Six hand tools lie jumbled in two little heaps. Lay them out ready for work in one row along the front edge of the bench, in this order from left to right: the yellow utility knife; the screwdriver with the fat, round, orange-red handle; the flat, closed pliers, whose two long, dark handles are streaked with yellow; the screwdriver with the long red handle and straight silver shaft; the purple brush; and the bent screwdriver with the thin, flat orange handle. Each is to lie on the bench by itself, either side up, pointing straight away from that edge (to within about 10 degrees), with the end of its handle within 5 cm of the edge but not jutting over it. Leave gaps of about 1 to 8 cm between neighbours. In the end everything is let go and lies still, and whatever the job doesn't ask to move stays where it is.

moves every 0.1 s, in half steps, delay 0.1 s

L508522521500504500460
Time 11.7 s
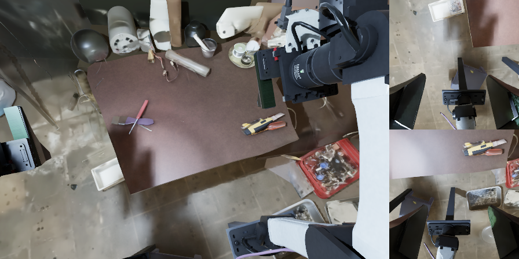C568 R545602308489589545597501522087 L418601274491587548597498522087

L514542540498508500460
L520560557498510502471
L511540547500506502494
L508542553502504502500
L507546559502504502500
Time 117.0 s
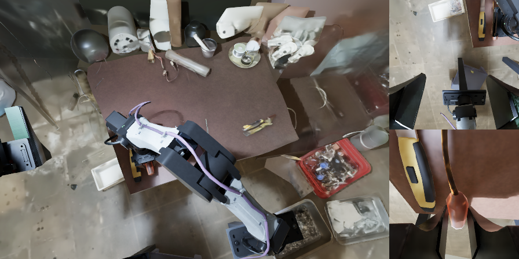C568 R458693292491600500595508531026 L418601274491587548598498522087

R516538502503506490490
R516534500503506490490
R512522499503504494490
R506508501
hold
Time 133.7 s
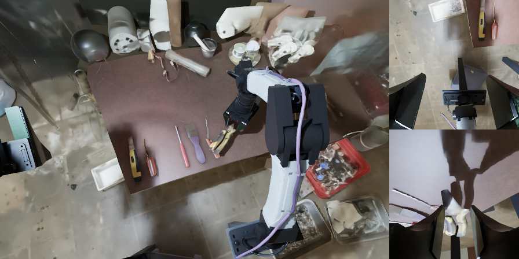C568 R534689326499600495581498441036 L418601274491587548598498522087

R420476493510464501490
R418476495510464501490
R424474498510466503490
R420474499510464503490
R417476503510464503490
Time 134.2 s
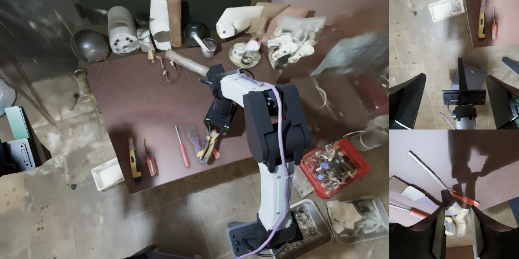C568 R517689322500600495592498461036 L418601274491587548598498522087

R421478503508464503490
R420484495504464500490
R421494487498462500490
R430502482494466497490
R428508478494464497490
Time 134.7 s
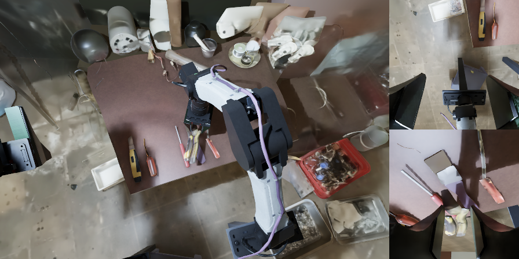C568 R500685322497600501599503483036 L418601274491587548598498522087

R428506476494464495490
R432502478494464495490
R426504480496462498490
R426508480496462496490
R434512481494464495490
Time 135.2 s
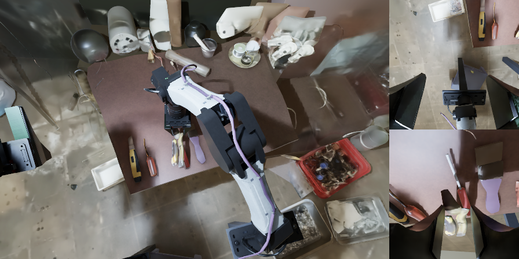C568 R483685319497600501600503506036 L418601274491587548598498522087

R443528484494464495490
R460540483494466495490
R471544487495470493490
R477540489495474493490
R487534492496480496490
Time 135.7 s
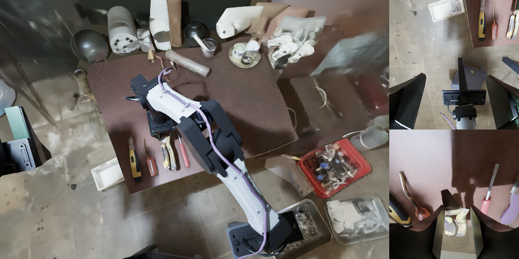C568 R471691317497600499597503525036 L418601274491587548598498522087

R497530494498488498490
R502526496498492498490
R502530496498494498490
R502536498
R502540498
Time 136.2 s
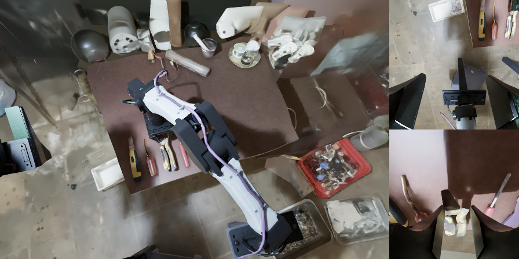C568 R470694317498600498595503530036 L418601274491587548598498522087

R502540498
R502534498
R502528498
R502524496
R504524496
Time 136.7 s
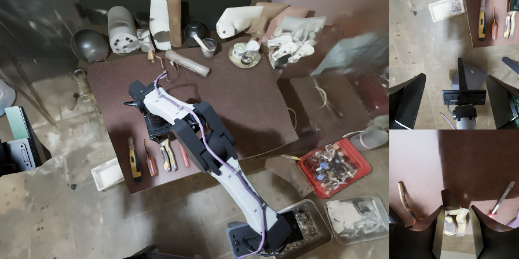C568 R470697317498600498595503530036 L418601274491587548598498522087

R504524496
R505524494
R504520496
R502512496
hold
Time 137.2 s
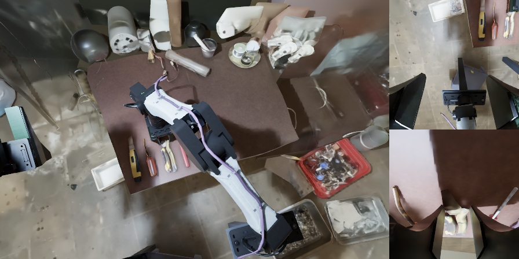C568 R470700316499600497595502531036 L418601274491587548598498522087

hold
hold
R498498502502500500519
R498498502502500500519
R500498502502500500517
R506500505
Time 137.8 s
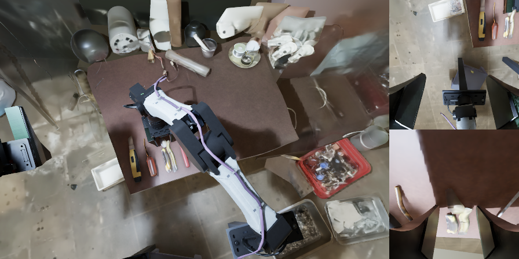C568 R469700316497600496595504532053 L418601274491587548598498522087

R506500505
R506500505
R506500505
R508454505
R506410503
R536376498508502499500
R561346499516502502500
R549362508517502506532
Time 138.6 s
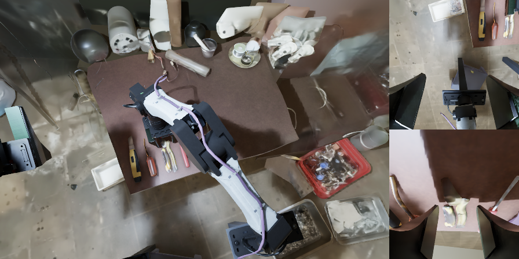C568 R473695313500600494595502532054 L418601274491587548598498522087

R554368518521504508532
R565384515521504506519
R558420502514502502500
R526436515514502504500
R502456520513500506500
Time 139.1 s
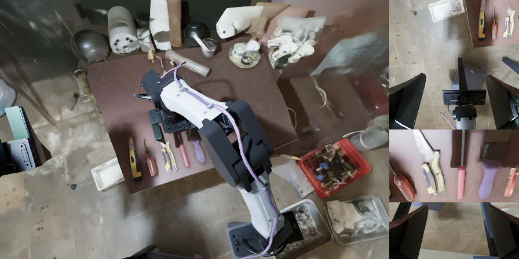C568 R485676312498600502595501530086 L418601274491587548598498522087

R496472514510498503500
R496472514508498503500
R494470515509500505500
R494470513508500505500
R492472513508500505500
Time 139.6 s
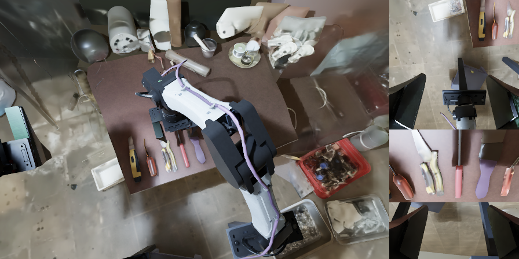C568 R485674313498600504595501530086 L418601274491587548598498522087

R495478511506500503500
R495486509
R500494504
hold
R505502494
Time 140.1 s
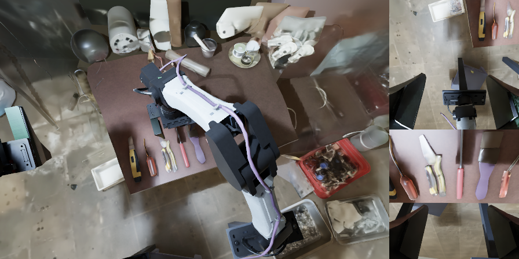C568 R484671315496600508595502531086 L418601274491587548598498522087

R505502494
R502502496
R502502496
hold
hold
hold
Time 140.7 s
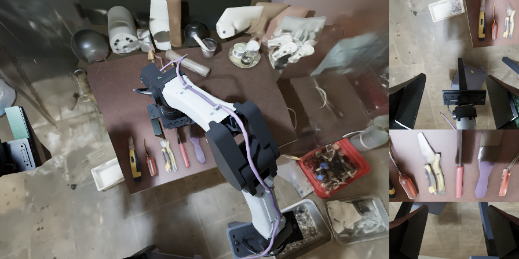C568 R484671314497600507595501531086 L418601274491587548598498522087

hold
hold
hold
hold
hold
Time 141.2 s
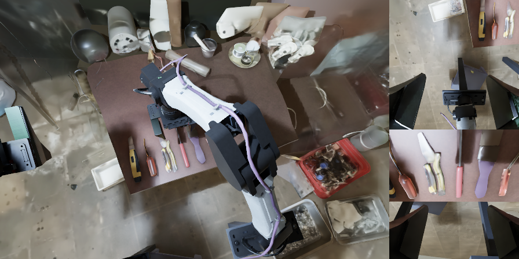C568 R484671314497600507595501531086 L418601274491587548598498522087

hold
hold
hold
hold
hold
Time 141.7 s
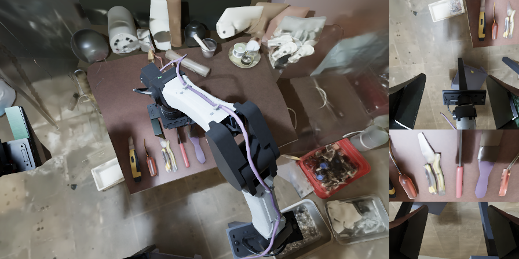C568 R484671314497600507595501531086 L418601274491587548598498522087

done
